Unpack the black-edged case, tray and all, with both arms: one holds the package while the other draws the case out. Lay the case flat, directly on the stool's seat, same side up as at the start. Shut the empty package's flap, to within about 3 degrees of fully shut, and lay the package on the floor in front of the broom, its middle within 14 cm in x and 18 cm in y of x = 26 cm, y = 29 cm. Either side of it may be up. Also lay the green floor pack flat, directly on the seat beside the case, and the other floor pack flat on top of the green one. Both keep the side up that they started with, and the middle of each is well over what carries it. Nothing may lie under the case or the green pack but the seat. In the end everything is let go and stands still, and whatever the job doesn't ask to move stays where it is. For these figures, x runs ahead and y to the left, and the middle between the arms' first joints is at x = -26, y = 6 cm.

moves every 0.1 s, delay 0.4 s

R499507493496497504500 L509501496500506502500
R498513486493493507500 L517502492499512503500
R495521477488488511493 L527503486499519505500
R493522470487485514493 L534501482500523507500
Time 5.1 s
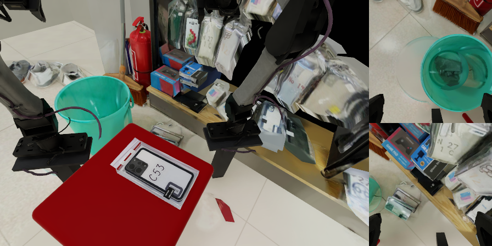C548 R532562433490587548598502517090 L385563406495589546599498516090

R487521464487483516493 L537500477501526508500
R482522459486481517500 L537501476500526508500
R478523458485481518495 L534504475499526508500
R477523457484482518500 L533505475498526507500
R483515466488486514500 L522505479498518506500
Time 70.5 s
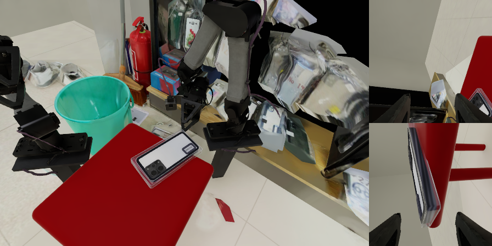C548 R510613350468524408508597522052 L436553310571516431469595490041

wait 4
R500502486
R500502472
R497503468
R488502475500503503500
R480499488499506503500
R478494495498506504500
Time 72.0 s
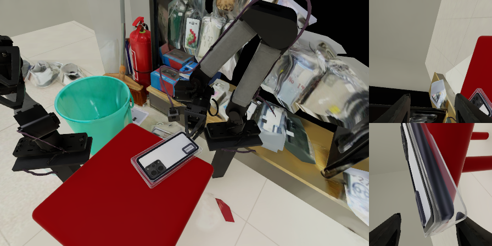C548 R514613337472528408512596525051 L436553310571516431469595490041

R486474498493501501489
R487479499495501501486
R486483499497501502486
R487485500498501503487
R487485500500501504490
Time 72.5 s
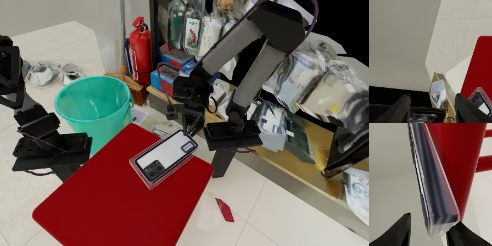C548 R512609337471525408519596520030 L436553310571516431469595490041

R487489501500500505493
R487491502500500505491
R488494503500500505490
R488494503501500505490
R488495503501500505490
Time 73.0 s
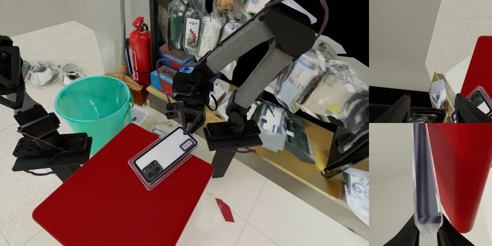C548 R511606336471524407524596517016 L436553310571516431469595490041

R488495503501500505490
R490496502501500505490
R493498502500500503490
R496499501
R497499501
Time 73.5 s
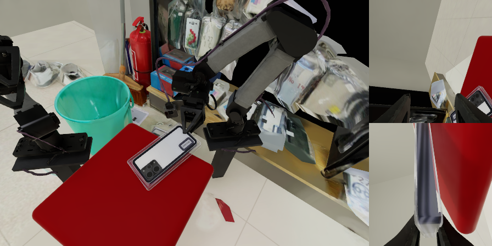C548 R510604336470523407523596517015 L436553310571516431469595490041

hold
hold
hold
R498491492500498501490
R496482485500497501490
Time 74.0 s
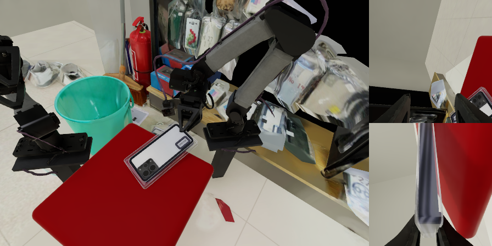C548 R508604336470523407521596517014 L436553310571516431469595490041

R492478473501495501490
R488478467501495500490
R488487472500497498490
R485493471500498496490
R483494469501498497490
R484495470
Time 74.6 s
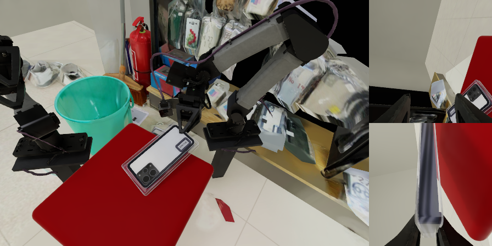C548 R508598330476523406517597519014 L436553310571516431469595490041

R481496469501498501490
R477493467501498503490
R478492469500498505490
R476491467500498507490
R475493465500498508490
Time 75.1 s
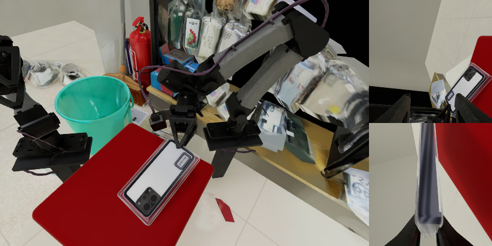C548 R506596316488525404522595522014 L436553310571516431469595490041

R477495468500498507490
R479501472499498507490
R482505477499499507490
R485504483498500507490
R489504490499502506490
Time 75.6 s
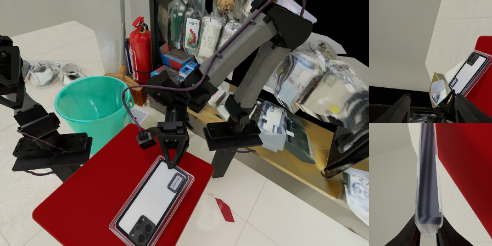C548 R501598303498527404523594526014 L436553310571516431469595490041

R491505496500503505490
R493510499507503500514
R495514501513503496506
R496514502513503495500
R498516502515502494504
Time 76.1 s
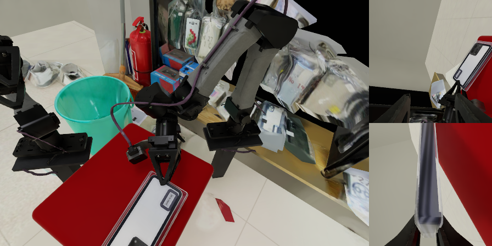C548 R498601295502526403519595526014 L436553310571516431469595490041

R500519503516501494507
R500518502516501494500
R500519503517501494509
R501520503517501493509
R501520503517500493505
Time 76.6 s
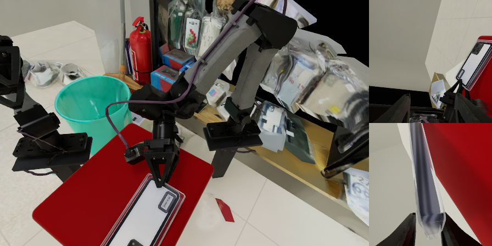C548 R496603295502536407525590535025 L436553310571516431469595490041

R501517503514500494500
R502514504510500497500
R502510505507500499500
R502507504505500500500
R500505502504500501500
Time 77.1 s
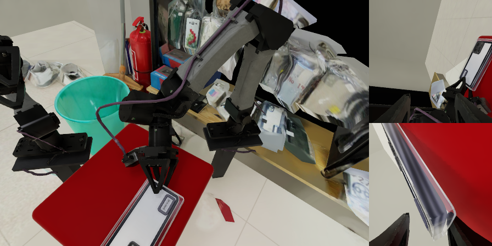C548 R496607294507550414533580549036 L436553310571516431469595490041

R499504501503500502500
R499503501
R499502501
hold
hold
